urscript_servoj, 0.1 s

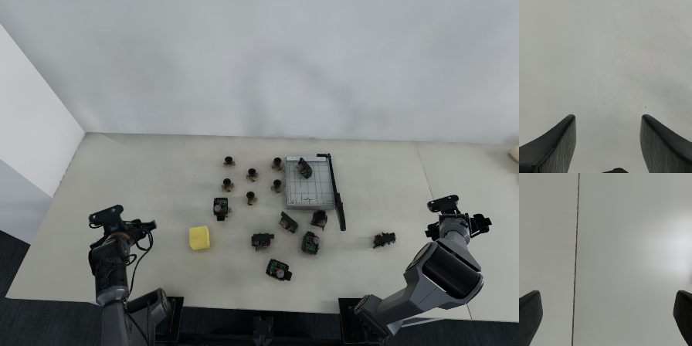R joints -43 95 -51 -43 18 -13, 262 -607 99, 28 -57 -77, 3 -80 60, 95. L joints 25 44 -29 -2 40 1, 197 386 171, 58 28 -77, 44 -90 0, 45. Camera -94 -2 937, 54 2 -84, 4 -100 0
servoj([-0.7489, 1.6626, -0.8828, -0.7419, 0.3128, -0.2356]) # right
rq_move(12) # right
servoj([0.4390, 0.7681, -0.5100, -0.0294, 0.6910, 0.0188]) # left
rq_move(139) # left

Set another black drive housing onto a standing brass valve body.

servoj([-0.6103, 1.6690, -0.9846, -0.5219, 0.6216, -0.3403]) # right
rq_move(11) # right
rq_move(138) # left
